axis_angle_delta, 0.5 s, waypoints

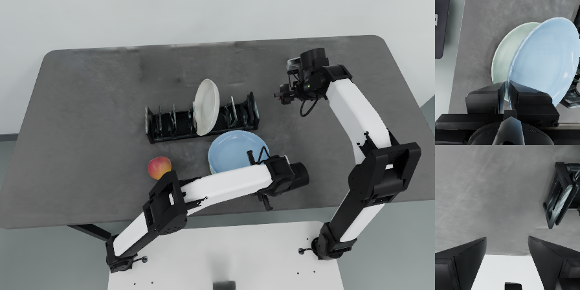R 445 -238 175, 49 6 -87, -12 99 0, 50. L 198 -87 87, 40 15 -90, 86 29 43, 5. Camera -87 28 859, 47 -2 -88, -4 -100 0

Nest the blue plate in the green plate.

right position: 0.0 0.0 0.0; rotation: -0.91 0.22 0.35 0.1; gripper: 5.0
left position: 0.4 0.1 -4.3; rotation: 0.40 -0.92 -0.03 6.5; gripper: 0.0
